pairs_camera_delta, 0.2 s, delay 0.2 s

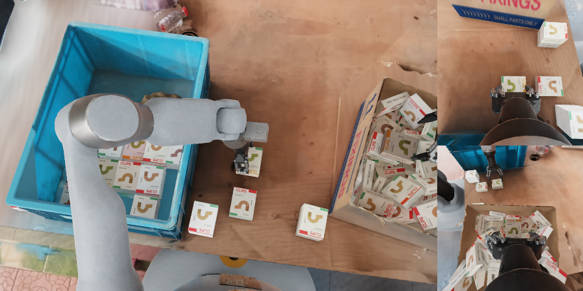R 509 -12 1019, -32 22 92, 33 -89 32, 102. L 95 46 1206, 25 37 89, -17 93 -34, 80. Camera 1177, 0 -34 -94

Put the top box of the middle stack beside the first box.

R: position x=+0 y=+0 z=+0 grip=-1 | L: position x=+1 y=+3 z=+8 rotation rx=+0.0 ry=+0.1 rz=+0.0 grip=+22
